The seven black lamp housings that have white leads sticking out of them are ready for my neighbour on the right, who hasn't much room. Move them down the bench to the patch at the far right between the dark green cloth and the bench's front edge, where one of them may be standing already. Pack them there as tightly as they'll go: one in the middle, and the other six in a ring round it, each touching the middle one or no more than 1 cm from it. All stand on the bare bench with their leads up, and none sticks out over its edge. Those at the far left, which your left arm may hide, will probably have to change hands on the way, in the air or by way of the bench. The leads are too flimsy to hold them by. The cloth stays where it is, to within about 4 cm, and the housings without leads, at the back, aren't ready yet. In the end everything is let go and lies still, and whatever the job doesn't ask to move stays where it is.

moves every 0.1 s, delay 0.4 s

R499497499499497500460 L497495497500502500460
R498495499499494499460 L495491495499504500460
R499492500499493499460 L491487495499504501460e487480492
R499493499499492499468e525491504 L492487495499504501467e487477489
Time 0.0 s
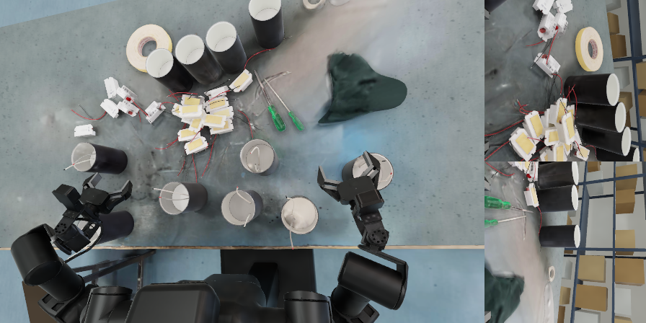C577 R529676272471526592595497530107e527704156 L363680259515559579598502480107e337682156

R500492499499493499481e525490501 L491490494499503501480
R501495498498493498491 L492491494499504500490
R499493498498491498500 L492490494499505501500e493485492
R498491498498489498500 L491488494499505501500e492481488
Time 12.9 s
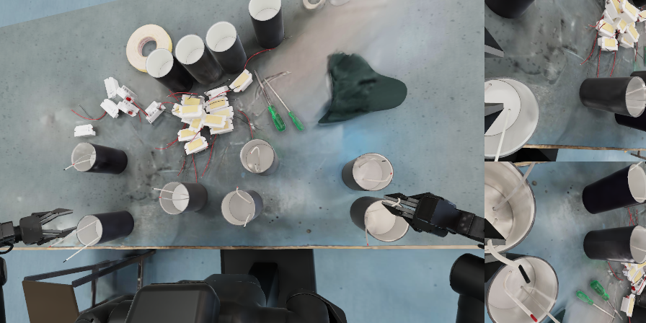C577 R559681241440576524537500593009e572654146 L324680221561576522533500406048e328633134

R505508504e502494500
R501516500
R500517499
R501514499
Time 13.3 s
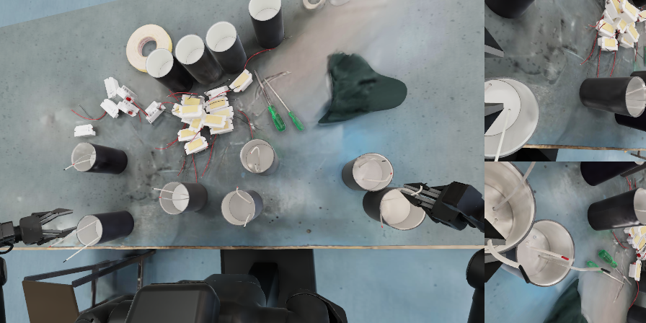C577 R570681248445576533551500586009e574652149 L324680221561576522533500406048e328633134

R502512499
R501510499
R501508499
R501506500
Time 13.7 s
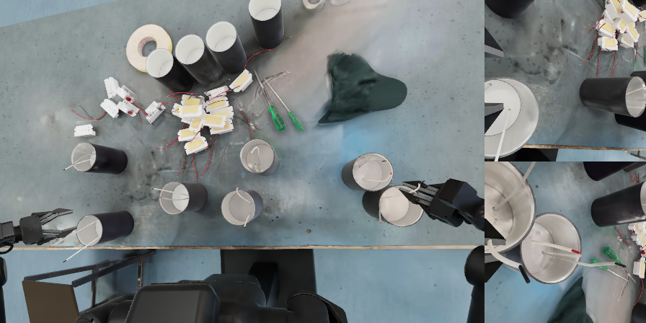C577 R570686249445577533551500586009e575651149 L324680221561576522533500406048e328633134

R502506500
R501507500
R501506500
R501504499
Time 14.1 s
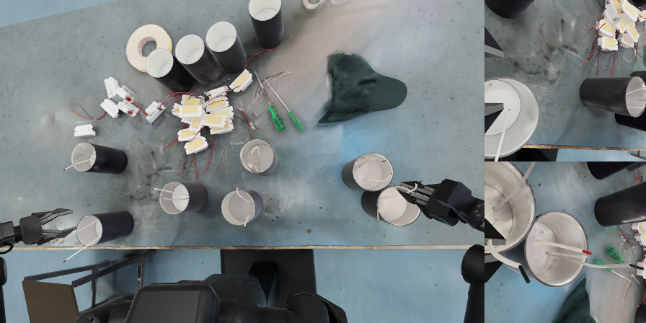C577 R570689248445577533551500586009e574652149 L324680221561576522533500406048e328633134

R501501499
hold
hold
R501501500500501501528
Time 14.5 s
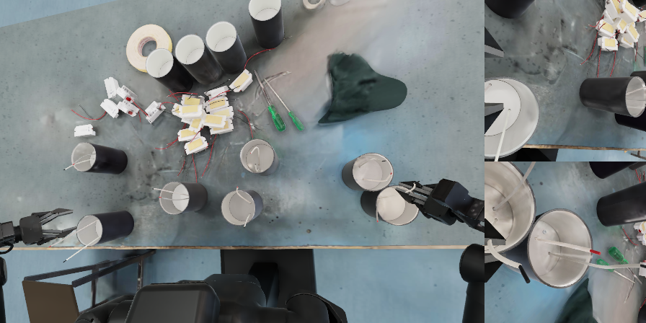C577 R570692248445577532551500586009e574652149 L324680221561576522533500406048e328633134

R501501500500501501528
R501500500500501500522
R501501500500501500506
hold
hold
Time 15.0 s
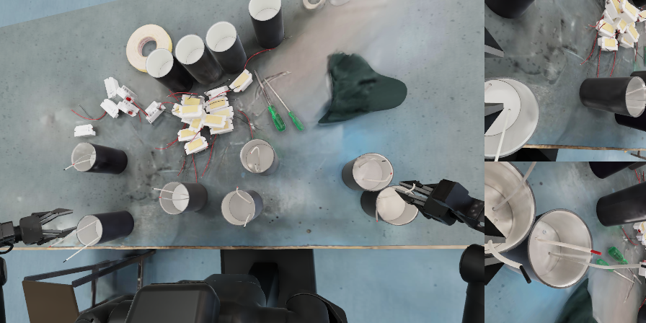C577 R570692248444576533551500586022e574652148 L324680221561576522533500406048e328633134

hold
R501479500
R500457500
R491451505
R483457508501498499500
R476469509501497499500
